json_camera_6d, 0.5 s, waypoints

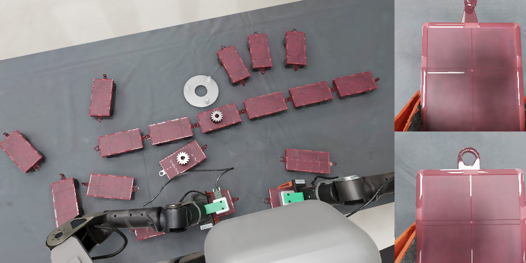R 290 225 840, -49 30 82, -6 -95 31, 75. L 51 253 856, 48 13 87, 26 92 -28, 75. Camera 923, 0 -29 -96
{"right": {"position": [0.290, 0.225, 0.840], "rotation": [-0.872, -0.102, -0.479, -0.062, -0.947, 0.314], "gripper": 0.075}, "left": {"position": [0.051, 0.253, 0.856], "rotation": [0.836, -0.364, -0.412, 0.262, 0.923, -0.283], "gripper": 0.075}}

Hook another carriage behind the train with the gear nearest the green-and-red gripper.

{"right": {"position": [0.201, 0.204, 0.837], "rotation": [-0.838, 0.049, -0.543, -0.240, -0.928, 0.286], "gripper": 0.062}, "left": {"position": [0.051, 0.253, 0.856], "rotation": [0.836, -0.363, -0.411, 0.262, 0.923, -0.283], "gripper": 0.061}}
